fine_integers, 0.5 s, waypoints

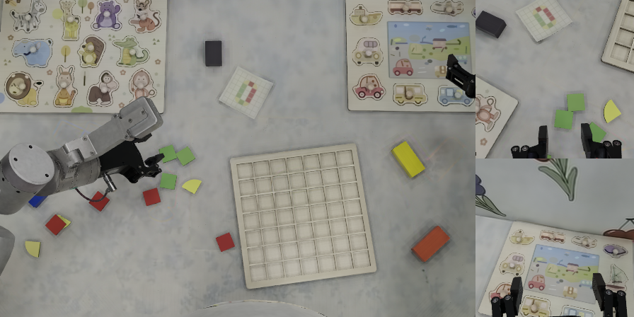R 463 -322 202, 80 23 -55, 27 -96 -1, 71. L 333 168 96, 35 -50 -80, -83 -56 -1, 33. Camera 146 19 1019, 19 1 -98, 4 -100 0
46294,-32153,20176,-26237,-3632,-14174,7060,33310,16840,9637,24069,-12878,8199,3337

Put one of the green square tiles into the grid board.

46294,-32153,20176,-26237,-3632,-14174,7060,34114,11868,4182,24374,-12797,7655,3330
